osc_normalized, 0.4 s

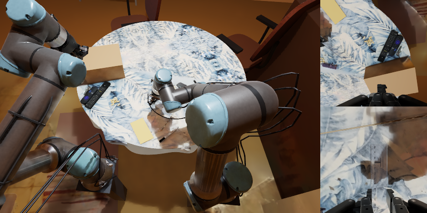R 433 59 62, 22 14 -96, -81 58 -10, 28. L 376 366 425, 47 0 -88, -2 100 -1, 0. Camera -177 4 952, 54 2 -84, 8 -100 3

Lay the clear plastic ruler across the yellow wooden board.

[-0.280, 0.083, -0.074, -0.200, 0.087, 0.712, 1.00, 0.000, 0.000, 0.000, 0.000, 0.000, 0.000, 1.00]
